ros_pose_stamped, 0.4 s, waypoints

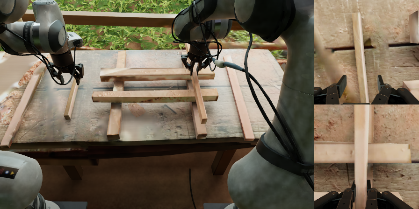R 604 -207 115, -2 2 -100, 4 -100 -2, 22. L 550 329 94, -1 2 -100, -2 -100 -2, 64. Camera -180 -37 797, 66 -1 -75, 1 -100 2
right_pose: {position: {x: 0.6041, y: -0.2071, z: 0.1149}, orientation: {x: -1.000, y: -0.020, z: 0.010, w: 0.011}}
right_gripper: {position: 0.0225}
left_pose: {position: {x: 0.5500, y: 0.3292, z: 0.0939}, orientation: {x: -1.000, y: 0.012, z: 0.003, w: 0.009}}
left_gripper: {position: 0.0636}

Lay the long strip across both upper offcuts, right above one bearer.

right_pose: {position: {x: 0.5999, y: -0.2111, z: 0.1215}, orientation: {x: -1.000, y: -0.020, z: -0.001, w: -0.001}}
right_gripper: {position: 0.0001}
left_pose: {position: {x: 0.5495, y: 0.3379, z: 0.0709}, orientation: {x: -1.000, y: -0.021, z: 0.000, w: 0.000}}
left_gripper: {position: 0.0632}
